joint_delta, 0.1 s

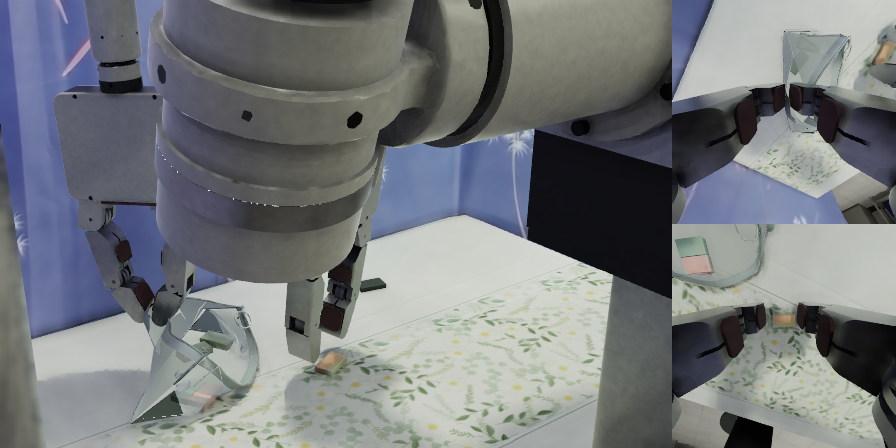R joints -10 111 162 63 82 -69 -116, 466 67 37, 10 6 -99, 38 -92 -2, 60. L joints 163 -111 -73 -40 154 71 45, 572 241 77, -3 -3 -100, -78 -62 4, 18. Camera -342 628 582, 75 -55 -37, -59 -81 0

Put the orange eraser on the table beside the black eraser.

R498498495502500503502501 L504501502506503501502501
